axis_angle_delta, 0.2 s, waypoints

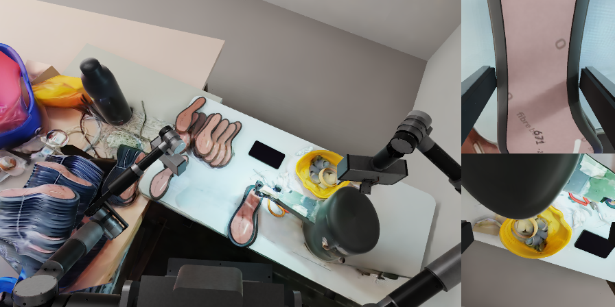R 391 -395 426, 1 0 -100, 4 100 0, 82. L 528 235 54, -12 9 -99, -63 -78 0, 50. Camera 67 -25 1356, 39 1 -92, 6 -100 2

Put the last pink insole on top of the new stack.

right position: 0.0 0.0 0.0
left position: -0.1 0.0 -0.2; rotation: 0.84 0.39 -0.39 0.4; gripper: 3.9
